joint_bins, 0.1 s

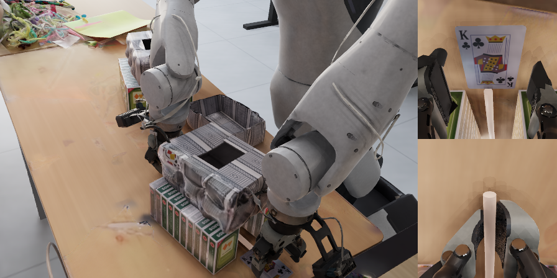R joints -11 -101 -21 -45 157 37 -69, 423 28 20, 2 -17 -99, -98 -21 1, 10. L joints 159 51 -107 -86 -152 26 8, 370 360 26, -3 -8 -100, 99 12 -4, 66. Camera 745 679 630, -46 -67 -58, -84 53 5

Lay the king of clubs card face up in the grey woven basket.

128 128 128 128 128 128 128 0 130 129 127 130 128 128 127 138
